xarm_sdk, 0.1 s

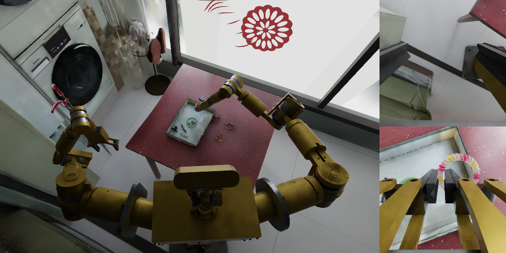R 607 -32 82, 36 31 -88, 65 -76 0, 9. L 346 485 91, -2 -1 -100, 1 -100 1, 91. Camera -160 41 1217, 49 -1 -87, -4 -100 -1
right.set_servo_cartesian([606.7, -31.9, 81.7, -179.9, -28.5, 40.8])
right.set_gripper_position(81)
left.set_servo_cartesian([346.0, 485.3, 90.5, 179.6, 1.2, 0.8])
left.set_gripper_position(850)

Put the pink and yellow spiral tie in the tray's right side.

right.set_servo_cartesian([605.6, -27.8, 69.6, -179.8, -28.3, 41.0])
right.set_gripper_position(0)
left.set_servo_cartesian([346.1, 485.3, 90.6, 179.6, 1.1, 0.8])
